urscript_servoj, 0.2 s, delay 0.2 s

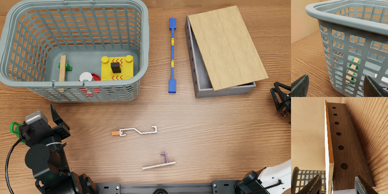R joints -50 115 37 38 -75 47, 336 -397 79, 86 47 -17, -12 -13 -98, 37. L joints 25 12 14 -12 0 0, 222 351 226, 89 41 -18, 42 -91 2, 59. Camera 21 35 895, 34 3 -94, -2 -100 -4
servoj([-0.8639, 2.0059, 0.6425, 0.6622, -1.3167, 0.8201]) # right
rq_move(156) # right
servoj([0.4362, 0.2075, 0.2454, -0.2058, 0.0020, 0.0037]) # left
rq_move(94) # left

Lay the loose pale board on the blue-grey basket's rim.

servoj([-0.8497, 2.0751, 0.6543, 0.8190, -1.4213, 0.9778]) # right
rq_move(158) # right
rq_move(93) # left
